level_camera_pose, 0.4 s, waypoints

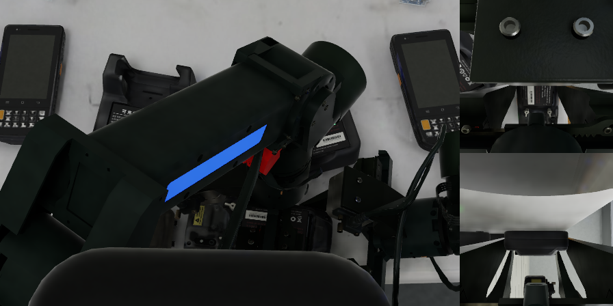R 78 833 383, -88 45 13, -15 1 -99, 68. L 43 815 390, 0 100 1, -14 1 -99, 61. Camera 849, 0 87 50, 100 0 0
R519708346412545513485501401068 L511704348500600501486501401061

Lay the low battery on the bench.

R520708346412546513485500401027 L511704347500600500486500401000
